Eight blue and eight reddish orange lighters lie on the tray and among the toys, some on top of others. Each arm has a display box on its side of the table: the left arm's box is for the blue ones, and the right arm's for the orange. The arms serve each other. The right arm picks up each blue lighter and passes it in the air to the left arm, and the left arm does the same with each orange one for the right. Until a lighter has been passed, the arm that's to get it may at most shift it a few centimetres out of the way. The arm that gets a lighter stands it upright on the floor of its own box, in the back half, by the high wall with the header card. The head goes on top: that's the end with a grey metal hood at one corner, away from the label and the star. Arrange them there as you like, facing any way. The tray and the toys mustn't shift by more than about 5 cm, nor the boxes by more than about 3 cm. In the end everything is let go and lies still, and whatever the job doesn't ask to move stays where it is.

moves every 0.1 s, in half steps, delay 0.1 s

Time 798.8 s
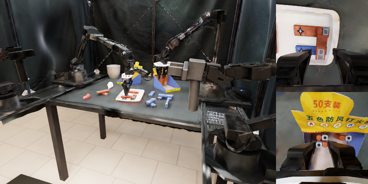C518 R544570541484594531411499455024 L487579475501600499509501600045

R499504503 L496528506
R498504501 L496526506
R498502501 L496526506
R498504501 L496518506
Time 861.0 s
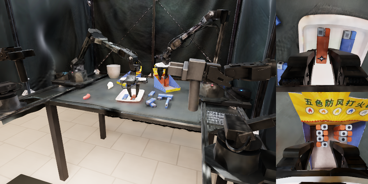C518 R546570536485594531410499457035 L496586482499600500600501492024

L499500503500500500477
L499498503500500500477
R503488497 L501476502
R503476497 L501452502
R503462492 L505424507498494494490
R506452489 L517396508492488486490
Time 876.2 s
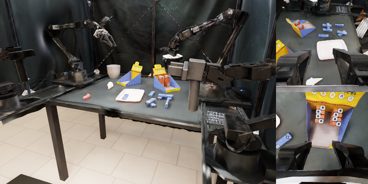C518 R555556523484596523419500442045 L463512527577558472531505595045

R469526439489472490500
R474526435489470490500
R474526431489468490500
R479522437492472491500
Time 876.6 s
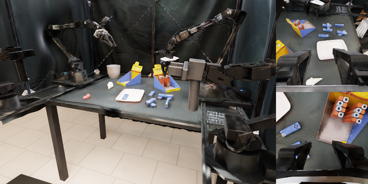C518 R550559514485598516429501430045 L463512527577558472531505595045

R483524431491470489500
R485528426490468487500
R491526434493472488500
R494526431492472486500
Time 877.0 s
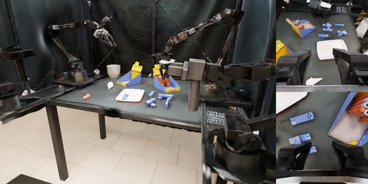C518 R546562503488599509443500418045 L463512527577558472531505595045

R499528422491468484500
R502524434492472486500
R505524437493472488500
R509526440494474487500
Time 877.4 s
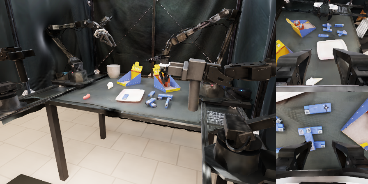C518 R544565492493600504457500410045 L463512527577558472531505595045

R509526440494476487500
R511520454495482489500
R511526471497488493500
R512532482497492493500
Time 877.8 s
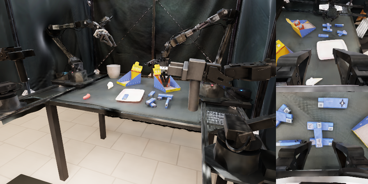C518 R544568484497600501468500405045 L463512527577558472531505595045

R511534484498494494500
R511530486498494494500
R512526488498494494500
R512526488498496496500
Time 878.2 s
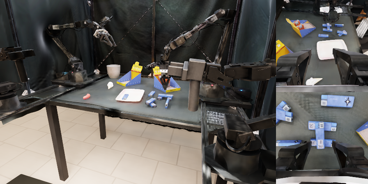C518 R544572483498600500471499404045 L463512527577558472531505595045

R512526488500496496500
R511524486499496494500
R512520488498496494500
R512514493
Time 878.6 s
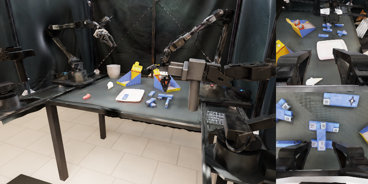C518 R544575482498600500472499404045 L463512527577558472531505595045

R513510494
R513508494
R511508495
R511508495
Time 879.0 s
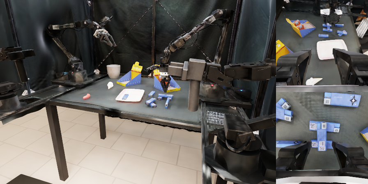C518 R544575482499600499472499404045 L463512527577558472531505595045

R509506496
R505504496
R503502497
hold
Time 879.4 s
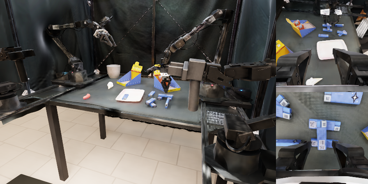C518 R545576481500600499472499404045 L463512527577558472531505595045

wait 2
R500510500
R499520498
R499522498
R497520499
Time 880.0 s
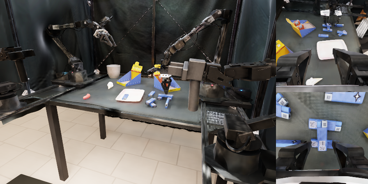C518 R545579481500600499473499404045 L463512527577558472531505595045

R500518500
R500518500
R500516500
R498516501
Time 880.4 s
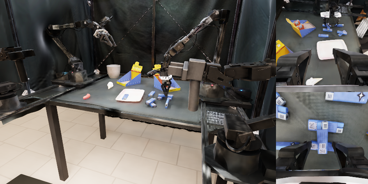C518 R545582481500600499473499404045 L463512527577558472531505595045

R498510501
R500504500
hold
hold
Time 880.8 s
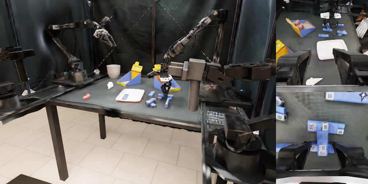C518 R545583481500600499473499404045 L463512527577558472531505595045

R500500500502502499460
R500500500502502499460
R500500500500502500468
R501500502500500500476
